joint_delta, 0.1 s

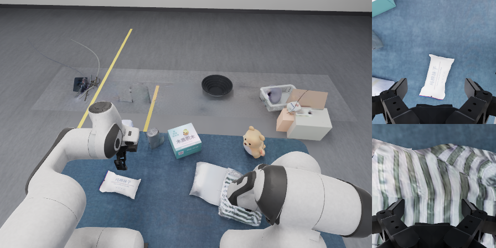R joints -12 -2 -3 -175 -1 173 44, 275 -318 31, -1 0 -100, -98 22 1, 85. L joints 1 -40 1 -153 -1 113 44, 333 260 301, 0 -2 -100, -100 -5 1, 85. Camera -81 -17 1072, 63 3 -78, 5 -100 0

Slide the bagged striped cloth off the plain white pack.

R490508490500490506488499
